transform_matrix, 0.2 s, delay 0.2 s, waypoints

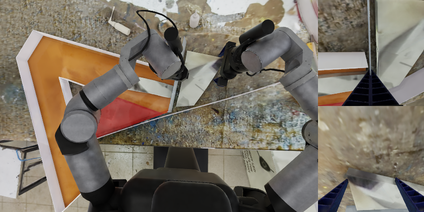R 465 -161 19, 4 19 -98, -98 20 0, 101. L 418 13 51, -3 -17 -99, -20 -97 17, 2. Camera 302 -1 782, 0 11 -99, 1 -99 -11
right matrix: -0.193 -0.981 0.037 0.465 -0.963 0.196 0.185 -0.161 -0.189 0.001 -0.982 0.019; gripper: 0.101
left matrix: 0.980 -0.195 -0.031 0.418 -0.198 -0.965 -0.170 0.013 0.003 0.172 -0.985 0.051; gripper: 0.002

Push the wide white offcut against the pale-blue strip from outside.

right matrix: -0.193 -0.981 0.036 0.464 -0.963 0.196 0.185 -0.157 -0.189 0.001 -0.982 0.018
left matrix: 0.980 -0.195 -0.033 0.418 -0.198 -0.965 -0.174 0.015 0.002 0.178 -0.984 0.051; gripper: 0.023
